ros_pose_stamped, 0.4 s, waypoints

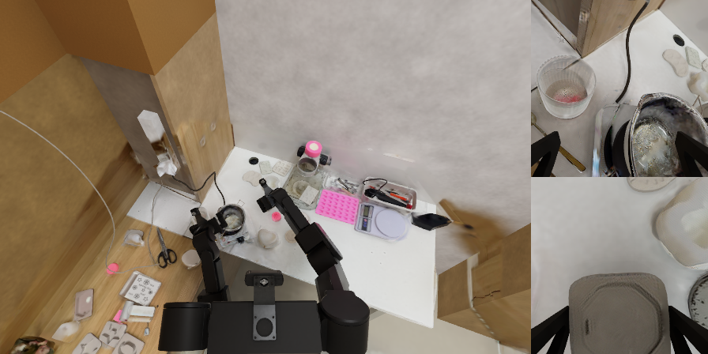R 591 -27 56, 37 24 -90, 56 -83 1, 80. L 451 221 148, 79 0 -61, 28 -88 37, 99. Camera -99 7 1268, 57 -2 -82, -2 -100 1
right_pose: {position: {x: 0.5908, y: -0.0271, z: 0.0559}, orientation: {x: -0.931, y: -0.287, z: -0.218, w: 0.064}}
right_gripper: {position: 0.0799}
left_pose: {position: {x: 0.4512, y: 0.2214, z: 0.1482}, orientation: {x: 0.872, y: 0.214, z: 0.426, w: 0.108}}
left_gripper: {position: 0.0989}

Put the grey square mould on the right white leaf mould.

right_pose: {position: {x: 0.5358, y: -0.1401, z: 0.0700}, orientation: {x: -0.930, y: -0.288, z: -0.218, w: 0.065}}
right_gripper: {position: 0.0648}
left_pose: {position: {x: 0.4502, y: 0.2204, z: 0.1462}, orientation: {x: 0.872, y: 0.215, z: 0.426, w: 0.108}}
